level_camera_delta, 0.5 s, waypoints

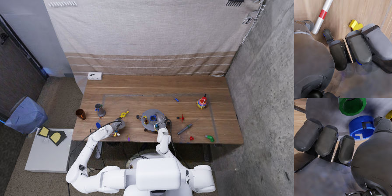R 35 1297 614, -41 87 28, -57 0 -82, 50, tips -54 -135 234, -54 -196 235, -22 -142 136, 2 -144 130, 17 -149 127. L -267 1396 585, -40 87 29, 56 -1 83, 21, tips -71 154 213, -69 184 215, -40 150 120, -16 154 117, 1 158 112. Camera 1402, -1 84 54, 100 2 0

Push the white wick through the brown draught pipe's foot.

R500500500500500500453t500500500i500500500r500500500 L498503499499499501479t504507497i503492498l500500500
